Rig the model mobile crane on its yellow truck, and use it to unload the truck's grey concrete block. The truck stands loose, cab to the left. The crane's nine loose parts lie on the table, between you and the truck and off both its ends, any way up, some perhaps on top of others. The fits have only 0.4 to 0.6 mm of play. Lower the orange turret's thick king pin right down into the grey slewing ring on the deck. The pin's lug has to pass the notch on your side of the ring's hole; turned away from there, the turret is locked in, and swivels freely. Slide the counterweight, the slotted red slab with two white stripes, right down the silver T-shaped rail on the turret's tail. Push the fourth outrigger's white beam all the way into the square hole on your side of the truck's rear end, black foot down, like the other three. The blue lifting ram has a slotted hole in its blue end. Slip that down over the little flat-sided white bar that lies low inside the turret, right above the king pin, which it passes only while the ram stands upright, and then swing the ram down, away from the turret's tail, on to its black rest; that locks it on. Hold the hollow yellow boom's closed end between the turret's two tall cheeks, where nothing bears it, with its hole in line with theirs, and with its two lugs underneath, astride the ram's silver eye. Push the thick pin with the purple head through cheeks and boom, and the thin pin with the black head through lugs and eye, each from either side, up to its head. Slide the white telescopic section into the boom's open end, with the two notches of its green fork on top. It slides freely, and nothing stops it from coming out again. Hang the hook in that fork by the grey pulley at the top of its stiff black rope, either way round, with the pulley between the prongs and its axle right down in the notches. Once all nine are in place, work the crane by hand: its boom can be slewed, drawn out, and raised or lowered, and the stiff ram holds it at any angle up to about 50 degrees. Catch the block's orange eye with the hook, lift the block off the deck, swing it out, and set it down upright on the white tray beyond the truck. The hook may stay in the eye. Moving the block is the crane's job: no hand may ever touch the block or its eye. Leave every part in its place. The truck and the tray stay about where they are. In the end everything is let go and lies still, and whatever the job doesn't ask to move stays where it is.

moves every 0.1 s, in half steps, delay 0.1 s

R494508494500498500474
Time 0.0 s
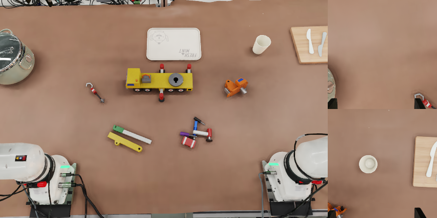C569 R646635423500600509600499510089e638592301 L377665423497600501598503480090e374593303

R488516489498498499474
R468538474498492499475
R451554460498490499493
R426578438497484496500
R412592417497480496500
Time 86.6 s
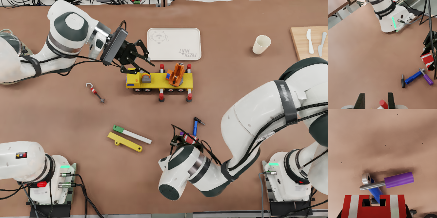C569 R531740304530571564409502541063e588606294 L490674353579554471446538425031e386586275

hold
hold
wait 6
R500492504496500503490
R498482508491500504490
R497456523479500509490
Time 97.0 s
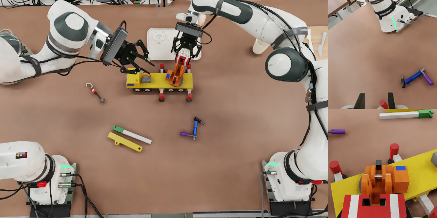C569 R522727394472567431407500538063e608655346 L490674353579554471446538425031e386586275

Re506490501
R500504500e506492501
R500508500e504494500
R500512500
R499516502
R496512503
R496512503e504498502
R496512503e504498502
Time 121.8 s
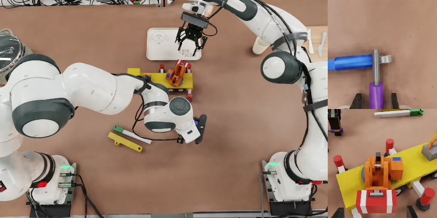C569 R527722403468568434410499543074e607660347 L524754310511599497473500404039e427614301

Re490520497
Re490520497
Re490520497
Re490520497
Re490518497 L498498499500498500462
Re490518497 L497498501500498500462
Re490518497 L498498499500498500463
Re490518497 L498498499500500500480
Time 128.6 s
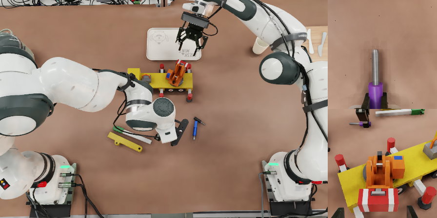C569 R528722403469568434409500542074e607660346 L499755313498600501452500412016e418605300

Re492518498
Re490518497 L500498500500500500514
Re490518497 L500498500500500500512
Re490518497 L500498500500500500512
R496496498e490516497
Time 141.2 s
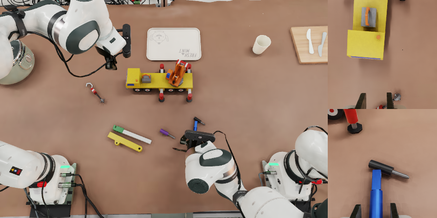C569 R537753312509571570599503484038e595619221 L449693368499600500507500400028e383586276

hold
hold
R501498498500500500462
R501498498500500500462
R501498498500500500464
R501498498500500500482
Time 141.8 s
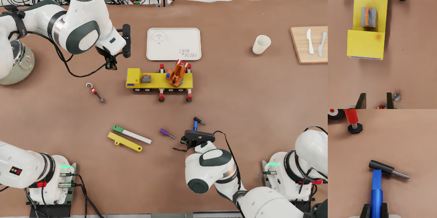C569 R537753312509571570599503484016e595619221 L449693368499600500507500400028e383586276

R501498498500500500484
R501498498500500500484
R501498498500500500484
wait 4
R502486501
R502474501
R504444502
R507420499
R513424493
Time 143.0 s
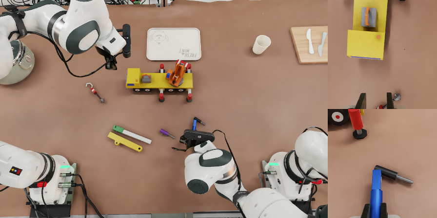C569 R535746314508569572599505485016e598618220 L449693368499600500507500400028e383586276

R519440485495500497490
R526470485491502495490
R526490489491502495490
R525502495491502495490
R522504498493502496490
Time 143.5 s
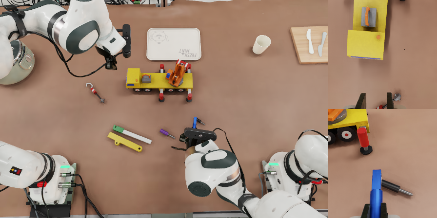C569 R535738312507569572599505485016e604613220 L449693368499600500507500400028e383586276

R520504497494500494490
R518504496493500496490
R514504494493502496490
R510504494494502499490
R505502496
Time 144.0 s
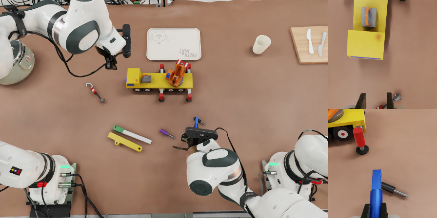C569 R537739312508570571599503485016e605611221 L449693369499600500507500400028e383586276

hold
hold
R498500504
R497500505
R497500505
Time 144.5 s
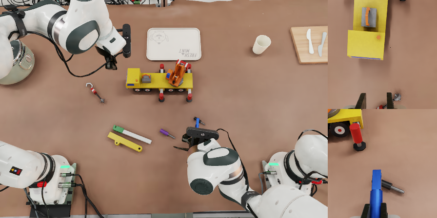C569 R538739312509572569599503484016e604609224 L449693369499600500507500400028e383586276

R497500505
R497500505
R495500504
R496500503
R496500503
R495500502
R492496511496500503490 L505504503499500493500
R488490523490502506490 L512508507499502486500
R477476551471502512490 L528520515496504469500
R470462574452502518490 L544532519492508451500
R465448601426504524490 L563548526493512428500
R463442612404508531490 L572558536493514415500
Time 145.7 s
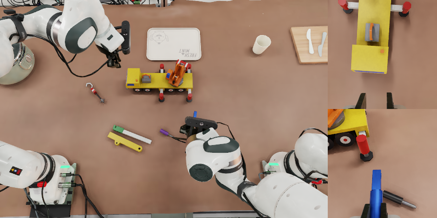C569 R534733324505578563598508482016e604604236 L456695372520598498503497400028e383586279

R464448598398508530490 L572562538495512411500
R457452568408506533490 L549548531498508436500
R449442554415506532490 L556546536502506433500
R443442531435502529490 L545524526502502454500
R440440550437502525490 L549518531505502448500
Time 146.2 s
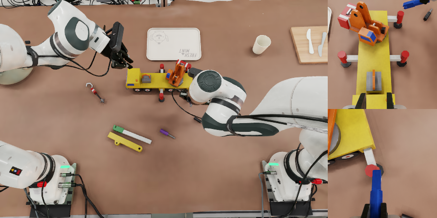C569 R531725345494599514595511470016e608592275 L467706377561579491493494400028e385589290

R446458537455500517490 L533506527504500463500
R445452570445502518490 L538508531503502456500
R453468559459500512490 L526500527502500467500
R446460585450500514490 L524500528502500467500
R449472570462498512490 L515496524501498478500
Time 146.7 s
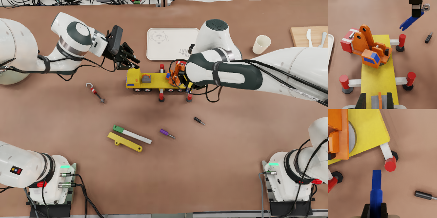C569 R527716355483597480592509462016e602596284 L473709380575566490490496401028e387592298

R438460587451500515490 L516494522501498476500
R442470571461498513490 L511490517503498481500
R436458586452498518490 L508488515504496484500
R445468570465496515490 L504488514504496488500
R440458584458496519490 L503486511504496488500
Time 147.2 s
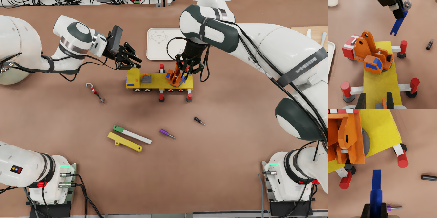C569 R522710367477585454590501456016e589609299 L474710381578561489489496401028e388594302

R446462569466496518490 L502486510503496490500
R449484559471496516490 L502486510503496490500
R454510548477496513490 L501490507502496492500
R456520529485496510490 L500492504501496494500
R459520514493496510490
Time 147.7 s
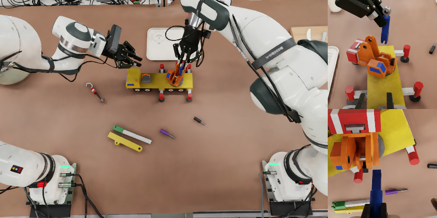C569 R520713377472574438590497456016e585624316 L475708383581558491491498400028e387594302

R460500506498496508490
R462480503500498509490e489520503 L501502494
R464464504501498512490 L499502493
R468460506501498512490 L498502495
R468462506501498512490 L497502496
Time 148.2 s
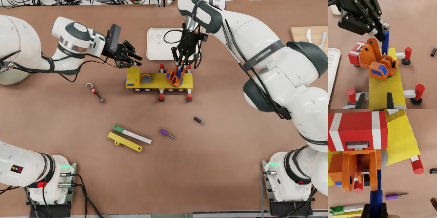C569 R519717377474573437590495457016e583630320 L475708383581557491491498400028e387594302

R468466506502498510490
R469472506504500509490
R483484502
R496496498
R504504497
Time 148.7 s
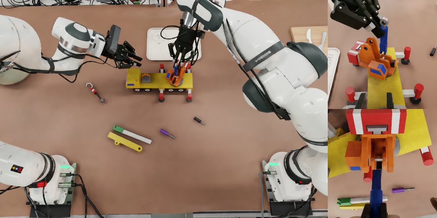C569 R514712378471573438590500457016e583630319 L475709383581558491491498400028e387594302

R507506499
R506504501
R506500501
R503498499
R503496499
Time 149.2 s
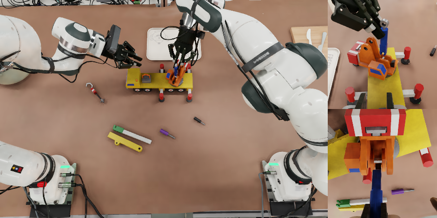C569 R515713378471573438590499457016e583630319 L475709383581558492491498400028e387594302

R501496498
R501496498
R503496499
R503500499498500504490
R503502499
R504508500495504504490
R504512502495504504490
R502512501496504503490
R500512500
